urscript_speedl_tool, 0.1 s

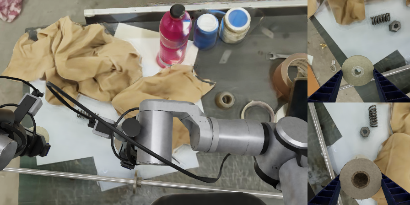R -63 995 158, -30 95 9, 31 1 95, 73. L -305 993 167, 10 97 22, 91 0 -42, 65. Camera 1096, 0 97 26, 100 0 0

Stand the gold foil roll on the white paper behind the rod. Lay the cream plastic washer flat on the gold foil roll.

speedl(in_tool([0.063, -0.055, 0.127, 0.02, 0.00, -0.02]), a=5) # right
rq_move(177) # right
speedl(in_tool([0.000, 0.000, 0.000, 0.00, 0.00, 0.00]), a=5) # left
rq_move(197) # left
